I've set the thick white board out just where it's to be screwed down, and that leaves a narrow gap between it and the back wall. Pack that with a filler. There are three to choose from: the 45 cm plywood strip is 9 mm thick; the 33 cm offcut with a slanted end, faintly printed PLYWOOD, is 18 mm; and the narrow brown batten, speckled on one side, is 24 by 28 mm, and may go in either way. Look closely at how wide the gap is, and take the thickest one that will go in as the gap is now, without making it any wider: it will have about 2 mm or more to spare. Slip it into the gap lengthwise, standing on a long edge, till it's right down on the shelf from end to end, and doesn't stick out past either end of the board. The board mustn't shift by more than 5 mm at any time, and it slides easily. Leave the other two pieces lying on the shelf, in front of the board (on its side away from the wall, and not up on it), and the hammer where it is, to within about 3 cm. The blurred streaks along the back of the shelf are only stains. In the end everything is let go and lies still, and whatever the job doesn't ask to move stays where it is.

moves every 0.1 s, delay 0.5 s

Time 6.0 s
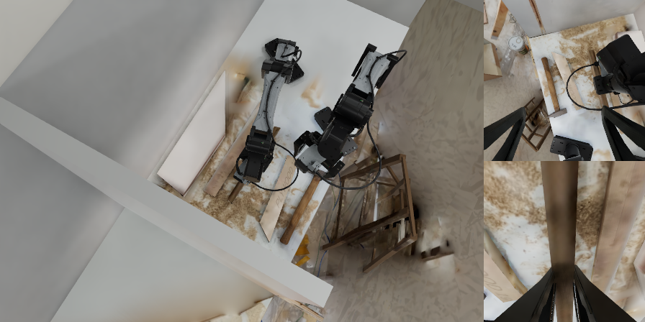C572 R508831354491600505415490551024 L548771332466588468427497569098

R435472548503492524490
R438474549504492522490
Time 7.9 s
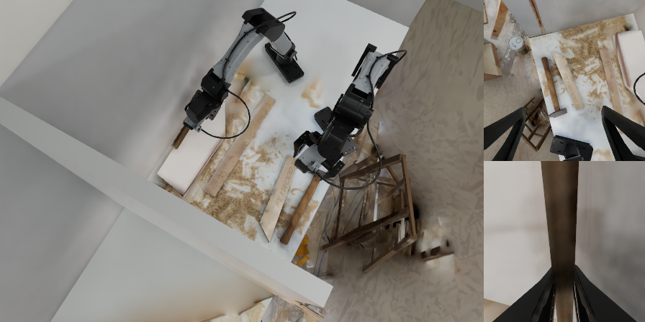C572 R458828404460590518421456542024 L548771332466588468427497569098

R498496499
R498498500
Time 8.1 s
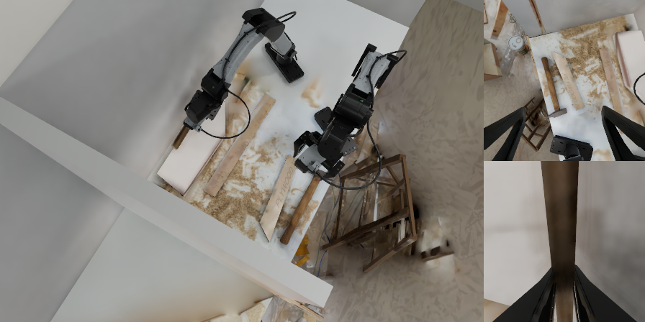C572 R457828404459590518421456542024 L548771332466588468427497569098

hold
hold
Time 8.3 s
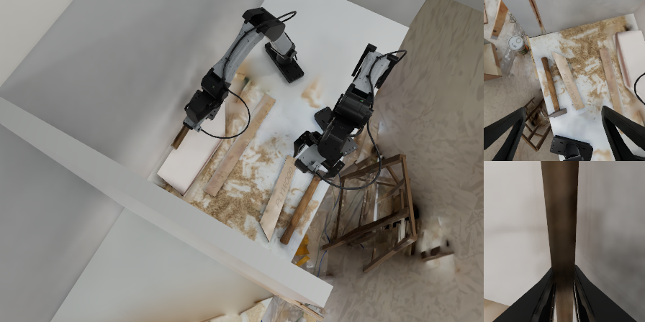C572 R457827403458589516421455542024 L548771332466588468427497569098

R495502502
R491504505
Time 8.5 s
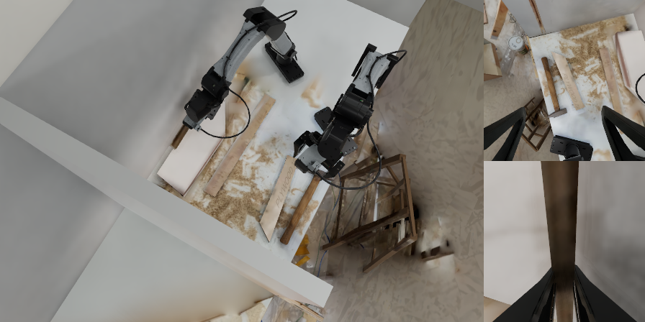C572 R457826403457589516421455542024 L548771332466588468427497569098

R488507506
R487510508
R489514507
R493518505
R498523503502499497490
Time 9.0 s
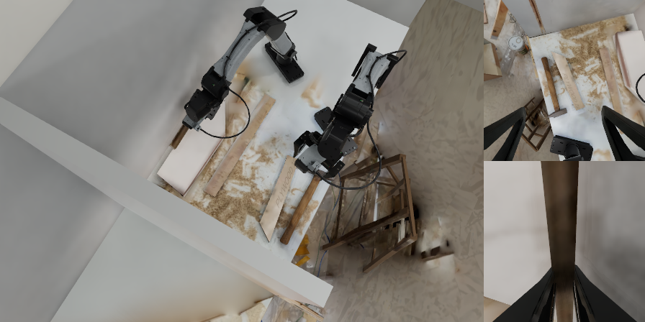C572 R456826403457589515422455542024 L548771332466588468427497569098

R501528503502499497490
R503532505503500496490
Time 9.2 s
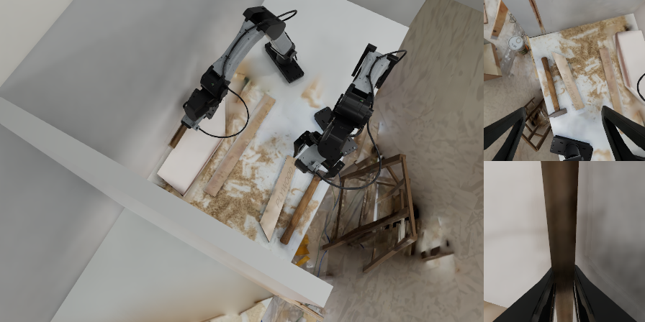C572 R454825404456589515422454543024 L548771332466588468427497569098

R504535505503500496490
R503531504503500496490
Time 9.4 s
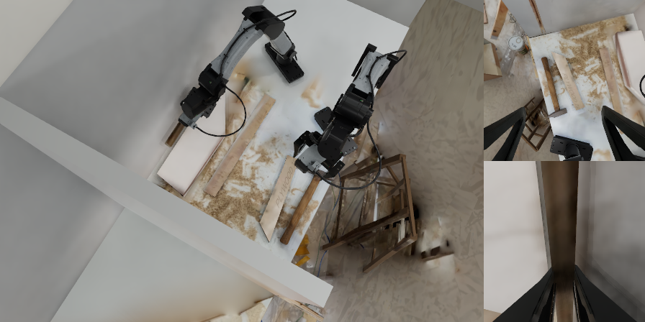C572 R452825404455588514423453543024 L548771332466588468427497569098

R503528505503500495490
R504526505504500495490
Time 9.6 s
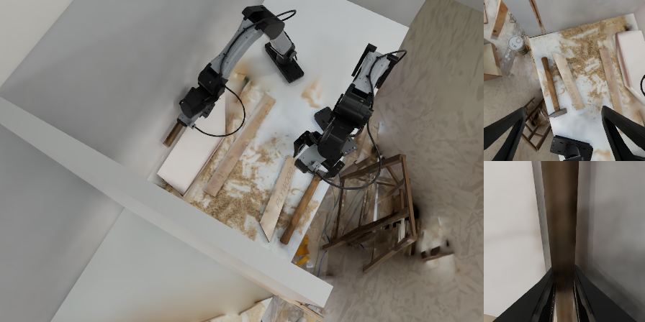C572 R451825404454588513423453543024 L548771332466588468427497569098

R504525505504500495490
R504525505504500495514
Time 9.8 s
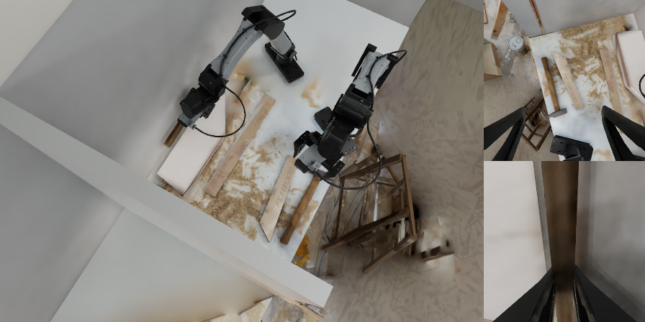C572 R451827404454588513423453543024 L548771332466588468427497569098

R504525505504500495500
R504522505503500496500
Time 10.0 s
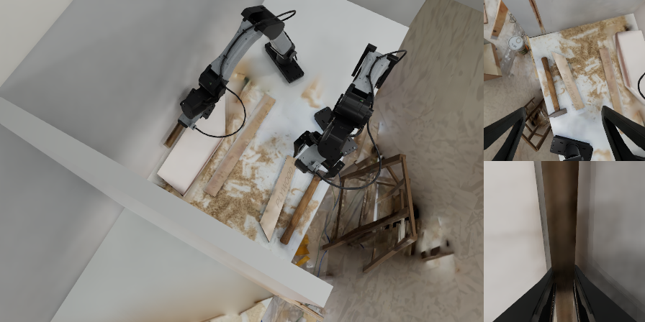C572 R451828404453588513423453543024 L548771332466588468427497569098

R505515506503500496491
R503508504502501498491
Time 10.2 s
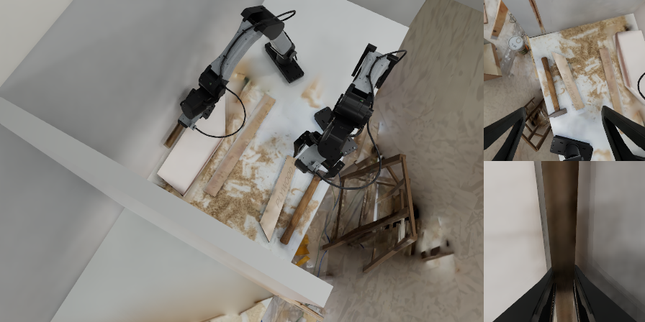C572 R451828404454588513423453543025 L548771332466588468427497569098

R502503501501500499494
R502501500
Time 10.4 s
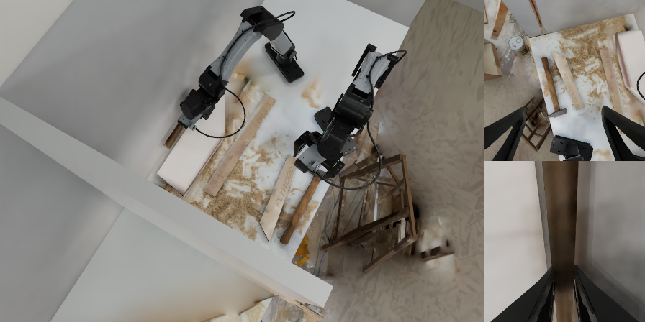C572 R451831404455588514422453543036 L548771332466588468427497569098

R502501500
R502501500
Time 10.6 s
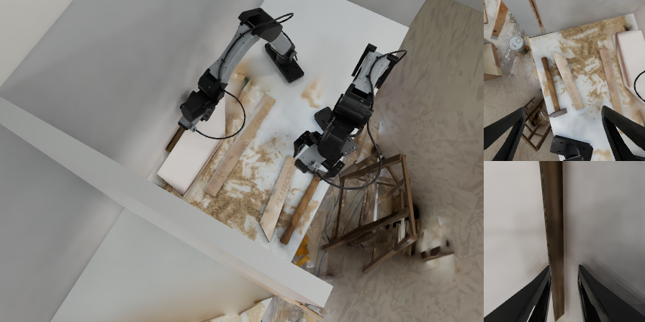C572 R452833405456589515422454542033 L548771332466588468427497569098

R504497500
R505494499
